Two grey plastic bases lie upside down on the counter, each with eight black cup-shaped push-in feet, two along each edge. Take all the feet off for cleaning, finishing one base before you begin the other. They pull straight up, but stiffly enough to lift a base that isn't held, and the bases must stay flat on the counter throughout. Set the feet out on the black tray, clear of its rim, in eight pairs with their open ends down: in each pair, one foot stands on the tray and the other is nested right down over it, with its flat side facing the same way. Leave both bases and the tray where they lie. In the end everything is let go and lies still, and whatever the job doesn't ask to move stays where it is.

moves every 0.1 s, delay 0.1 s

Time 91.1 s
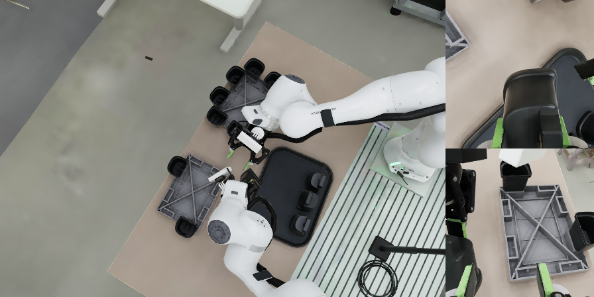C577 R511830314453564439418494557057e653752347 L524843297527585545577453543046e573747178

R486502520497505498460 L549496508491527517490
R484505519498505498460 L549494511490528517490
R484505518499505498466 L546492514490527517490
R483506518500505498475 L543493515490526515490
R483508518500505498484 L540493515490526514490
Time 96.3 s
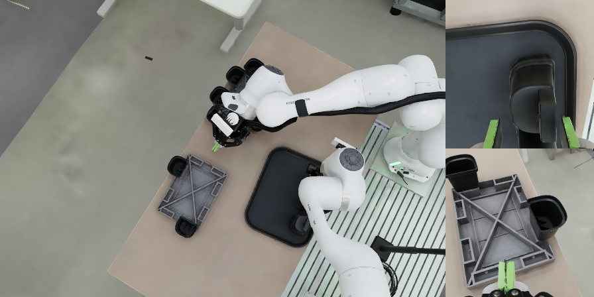C577 R492837326448563442428505569000e638762353 L587851304498600500591502458058e583749189

R488506489498500501500 L479467489500493499519
R487506487498500500500 L463473482500489498516
R486506487497500500500 L459476479500487498506
R487507487 L451480475500484498500
R487508487498500500500 L447483474500481499500
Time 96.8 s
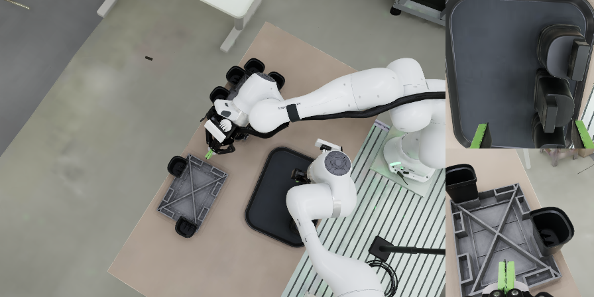C577 R486840320448560439428507569000e632767353 L571836297499600500597501475077e582747180

R486508484 L442487472500479499500
R486509484 L441490472500479498500
R487509484499500500500 L439493473500478498500
R487509484 L439494474500476498500
R487510483 L439498475500476498500
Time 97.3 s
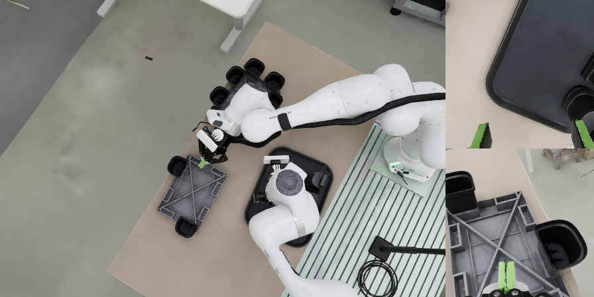C577 R480845312448558437427509568001e626774351 L539831283501600500599499516077e580746172

R488510482 L439499475500476498500
R489510480502500500500 L437503477499476498500
R490510481 L438505479498476498500
R491510480502500499500 L438509482498477497500
R491512479503501499500 L437511483498478497500
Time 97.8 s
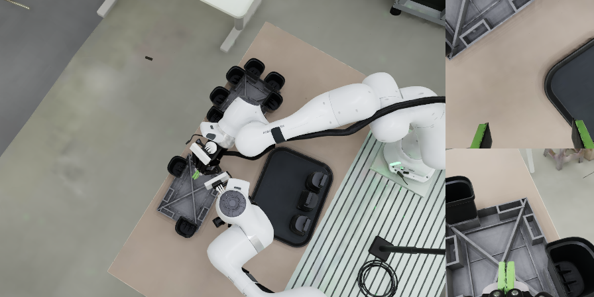C577 R474850303449559438427508568000e620780348 L505833270504600499581498558077e574747176

R492511479504501499500 L439515485498480497500
R493511478504501500500 L442516488497481497500
R495513480504501500500 L450519491497483497500
R496514483504501500500 L453520492497486498500
R497516485503501499500 L465522495498489498500
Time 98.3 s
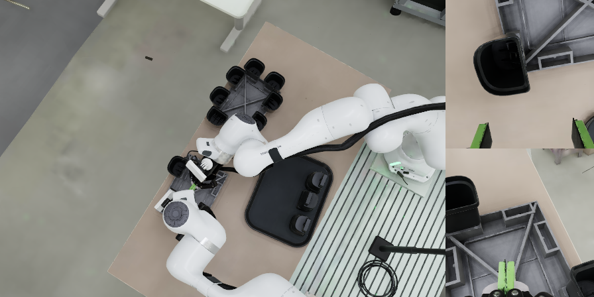C577 R471856292448563442428504569001e617786341 L475842262509600496556499583077e561753189

R497518488503501499500 L473522496498491498500
R498522495 L489524498499496499500
R499525498 L499524500
R499520500 L506523501
R499514499 L504521500
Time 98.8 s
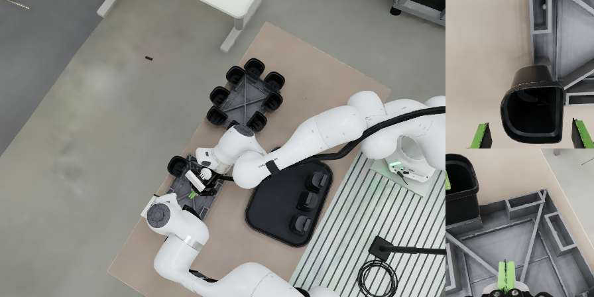C577 R471868289448566445429503570000e614791338 L466856260511599493547501588077e553758196

R500507499 L502516500
R501506499 L502513501
R502507499 L502506501
R502508499 L501502501
R503510500 L500499501501500500460
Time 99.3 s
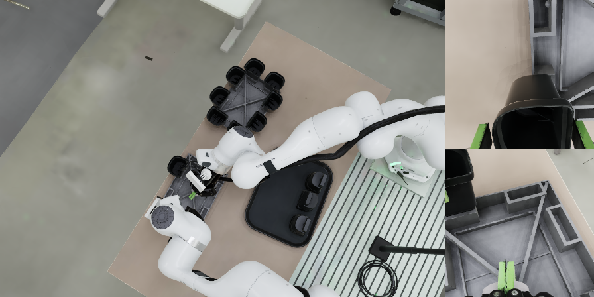C577 R470871289448565445429503570000e613793338 L467863259510599493547501588077e553759197

R504514500 L501499501501500500460
R504514500 L501499501501500499460
R504514500 L501499501501500499460
R504514500 L501499501501500499460
R504514500 L501499501500500500460
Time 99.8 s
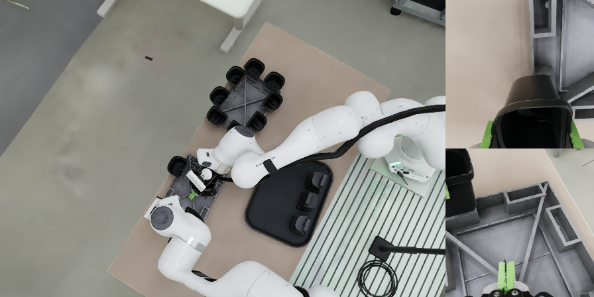C577 R470871289447564444429503570000e613793339 L467863259511599494547500588063e553759196

R504514500
R504514500
R504514500
R504514500
R505515500 L500497501
R505516500 L500496500
R505516500 L500493500
R505516500 L500491500
R505516500 L500490500
R505516500 L500490500
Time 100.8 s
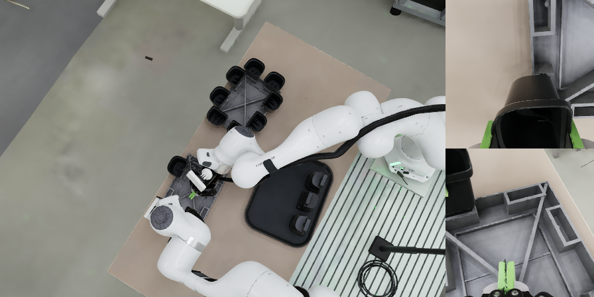C577 R470871289447564444429502570000e613793339 L467862259511599494547500588063e553759196

R505516500 L499489500
R505516500 L499487500
R505516500 L499483500
R505516500 L499484498
R503507499 L498476497
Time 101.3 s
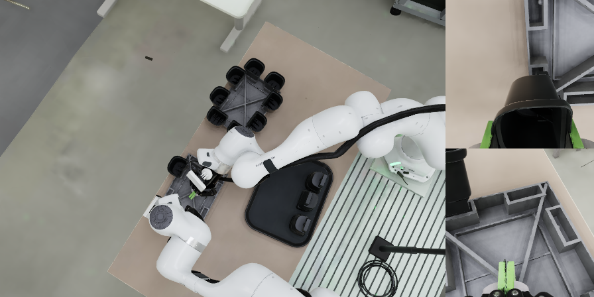C577 R470871289447564444429502570000e613793339 L468855260511599495547500588063e554757195

R500498499 L498468497
R500487499 L499469498506501499490
R500475499 L500475500513501498490
R504468501495500497540 L502483501521501497490
R507470503491500493540 L504485503525502497490
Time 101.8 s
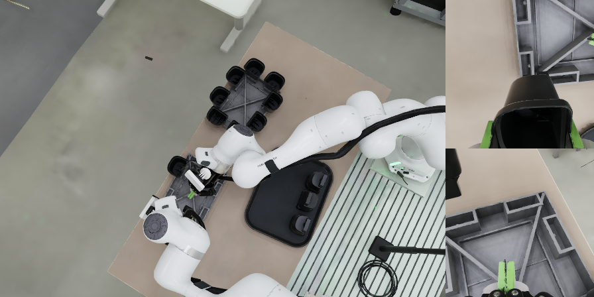C577 R470864288448565444429504570002e614791339 L468841261513599507548487587063e557754189

R509473507485499490540 L506489506530502496490
R510471507481500488540 L505493507532502495490
R511471506478500486540 L505496507534503494490
R511472506476500485540 L505496508534503494490
R510473504474500485533 L504497509534503494490
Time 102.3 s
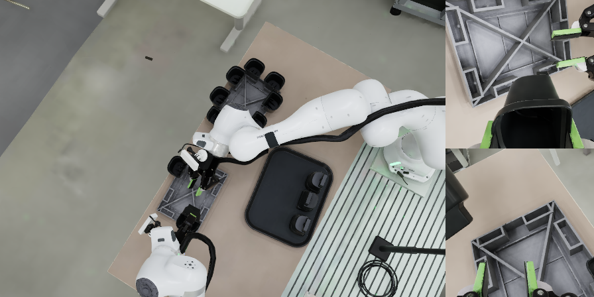C577 R474849292460554426435540564042e616788347 L472835266524578557548439563063e560751179

R509476504474500485524 L503499508534503495490
R509479501474500485516 L502501508533503494490
R507479498475500485507 L502502507532503494490
R505482495477500487500 L501502506530503495490
R504485493479500488500 L500503505528503495490
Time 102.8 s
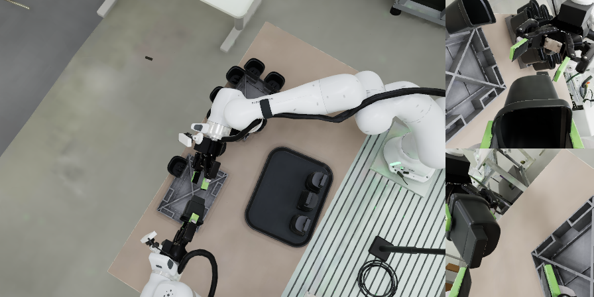C577 R479837294470524408453581536070e615793357 L475833271535529589542410513063e551754181

R501488487483500491500 L499504504522502496490
R499491483487500493500 L498503503517502497490
R494496474493500496500 L498501502508501499490
R492501469
R491502470 L498501498
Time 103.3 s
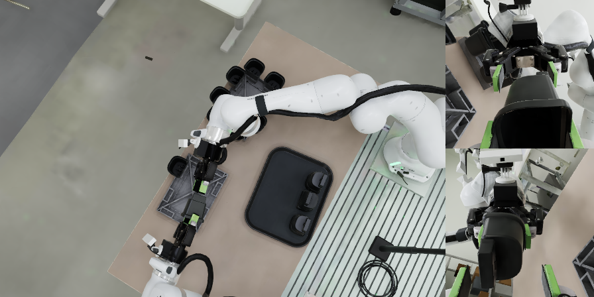C577 R478833286472505404465592515070e613799357 L475833273539498592536408483063e540762186

R492501475 L499502498
R495500486501500500460 L499504497
R497501491500500500460 L500502498
R499501494500500500460
R500501497500500500460
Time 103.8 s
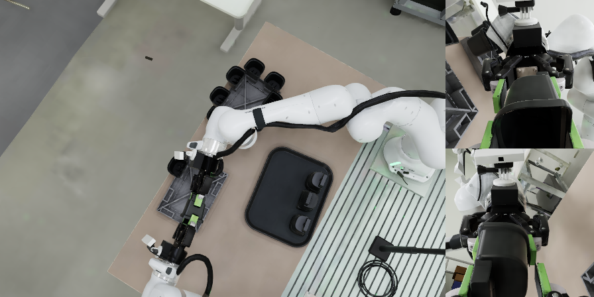C577 R475833277471505404465592516053e611802352 L475834272539499592537408484063e540762186

R500501498500500500460
R500501497501500500460
R500501497501500500460
R500501497501500500460
R500502498
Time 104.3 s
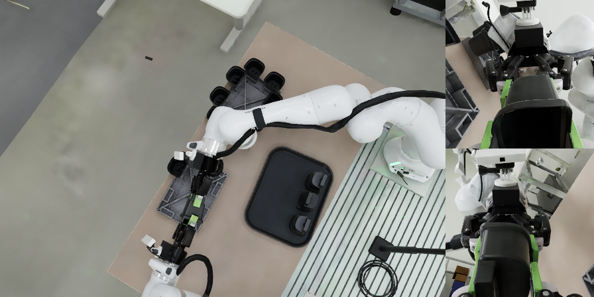C577 R475833277471505404464592516045e610803351 L475834272539500592537408484063e540762185

R500502498
R500502498
R500502498
R500502498 L501499501500500499514
R500502498 L501499501500500499514
R500502499 L500499499500500500514
R501501501 L497501495499499500507
R503498508 L493503486
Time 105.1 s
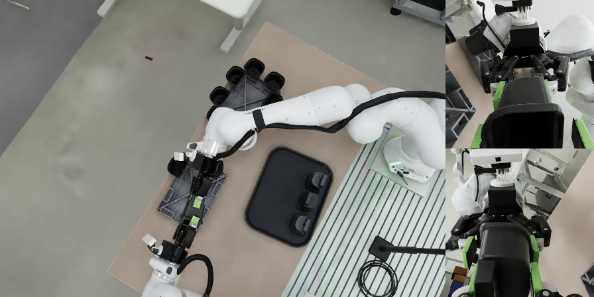C577 R475834276471506404465592517045e611802351 L475833272539499592536408483077e540762185

R505498514 L493503480
R515498515504496501490 L492503483499501503500
R523499511510493502490 L492504489498503505500
R533499505517490503490 L490506499496505508500
R538500503520489504490 L489507502496505510500
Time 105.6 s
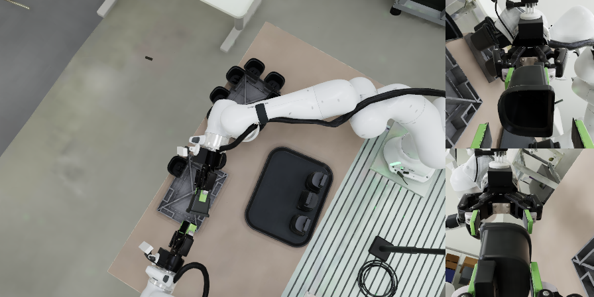C577 R481834282477515404461589523045e614796354 L473834266541503591540410484077e539762184

R547503502524486504490 L489507506495506512500
R550505502526485505490 L489507509494507513500
R555505500529485505490 L488507514493508515500
R557506497530485506490 L488508516493509516500
R560508498530484506490 L488509519492509517500
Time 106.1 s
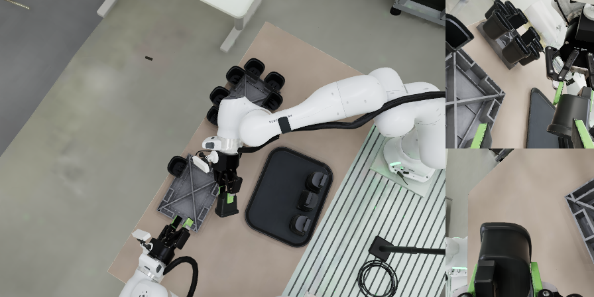C577 R506835283497556417443567548045e625775350 L469836271550521584559420485077e536765188

R560509499529484507490 L488509521492509518500
R560512500529484507490 L487509523492510519500
R559513499530485507490 L488509524492511519500
R555514499529486507490 L487509525492510520500
R552516499527486507490 L487509525492510520500
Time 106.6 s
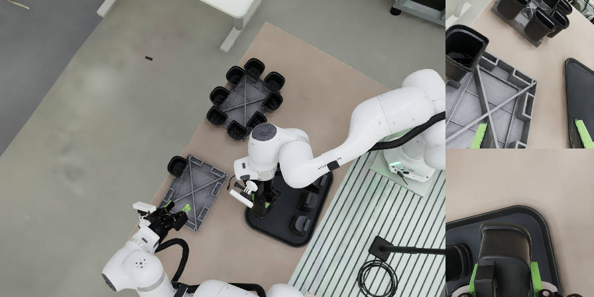C577 R536840281506591459421530553045e646756339 L465839283553549569579442480077e535770195

R547519501524488506490 L488508526492510520500
R542521501522489506490 L488508526491510520500
R532524501517492505490 L488509526492509520500
R526526502513494504490 L489508525492509519500
R512531503506497502490 L489508524493509518500
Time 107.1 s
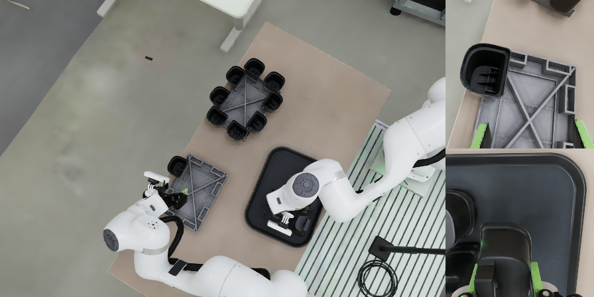C577 R557850281501600496409502541045e660749333 L461842297542575551590469470077e535775204

R503534503 L488507523493509518500
R498531502 L489506522493507516500
R499526502 L491505520494507515500
R501515500 L491506517495506513500
R501511500 L491505515495505512500
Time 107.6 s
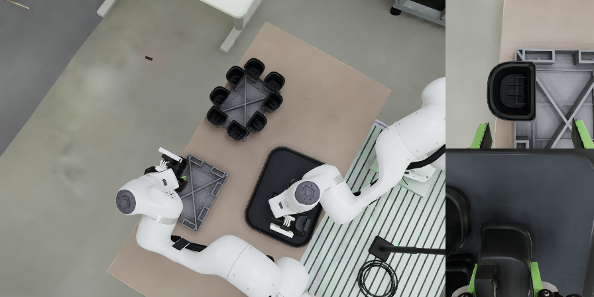C577 R559865281500600499408500540045e657750332 L457845308525590537590492458077e537781213

R500508500 L493504511496504509500
R500507501 L494503510497503507500
R501504501 L495503504499501504500
R501504501 L496501501
R501504501 L497501499
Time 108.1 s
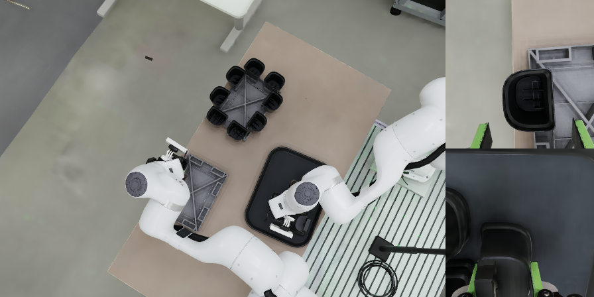C577 R559867281500600499408500539045e656751332 L455846313517594531588500453077e537785217

R501504501 L498500499
R501504501 L498501500
R501504501 L498501500
R501504501 L498501500
R501504501
R501504501
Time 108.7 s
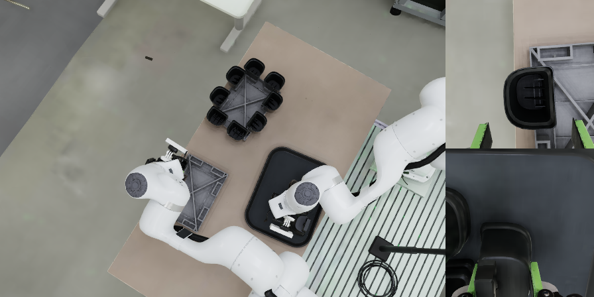C577 R559867281500600499408500539045e656751332 L455846313516594531588501453077e538785217

R501504501
R501504501
R501504501
R501504501501500500514 L501507503
R501504501501500500513 L503513505
R501501501501500500513 L504522508
R500496501500500500506 L505525508
R500482501 L504524508
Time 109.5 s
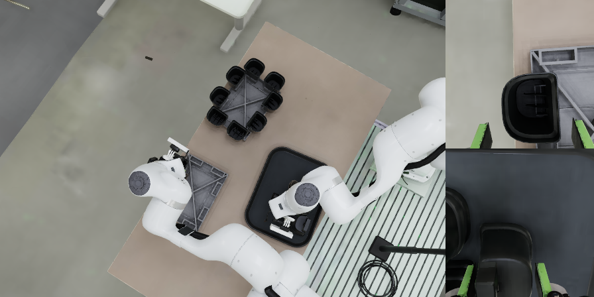C577 R559867281499600500408499539058e657751332 L456854315516594531588501453077e538786218

R502473501 L504522507
R502464501 L503516506
R502462501 L503512504
R496466502496506499460 L502506503
R491471503492512499460 L501503502
